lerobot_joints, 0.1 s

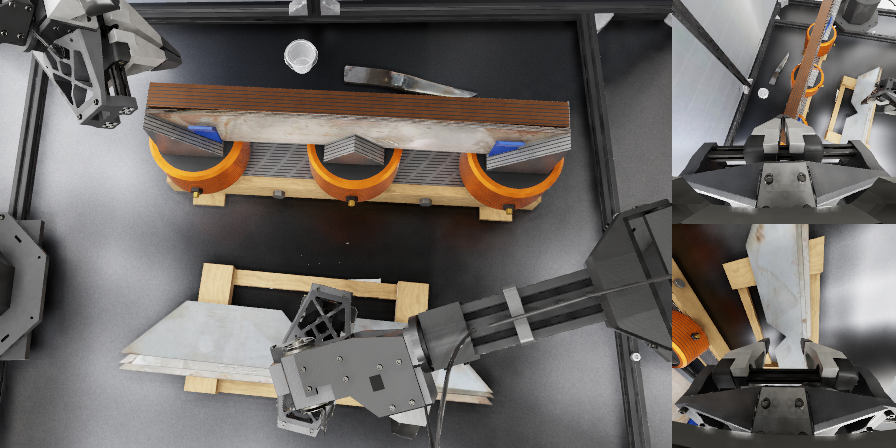R joints 12 34 -13 -9 74 -148, -85 5 77, 16 0 -99, -95 25 -16, 55. L joints 38 -22 29 -16 45 32, 196 149 264, 23 -61 -75, -96 -27 -8, 0. Camera -129 -23 805, 26 1 -97, -1 -100 -1
{"right_j1.pos": 12.2, "right_j2.pos": 33.7, "right_j3.pos": -13.1, "right_j4.pos": -9.3, "right_j5.pos": 74.2, "right_j6.pos": -148.5, "right_grip.pos": 84, "left_j1.pos": 38.0, "left_j2.pos": -22.4, "left_j3.pos": 29.2, "left_j4.pos": -16.0, "left_j5.pos": 44.7, "left_j6.pos": 31.6, "left_grip.pos": 0}

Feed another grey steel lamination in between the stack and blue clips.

{"right_j1.pos": 10.8, "right_j2.pos": 35.1, "right_j3.pos": -14.9, "right_j4.pos": -6.1, "right_j5.pos": 73.0, "right_j6.pos": -155.2, "right_grip.pos": 84, "left_j1.pos": 38.0, "left_j2.pos": -22.4, "left_j3.pos": 29.2, "left_j4.pos": -16.0, "left_j5.pos": 44.7, "left_j6.pos": 31.6, "left_grip.pos": 0}
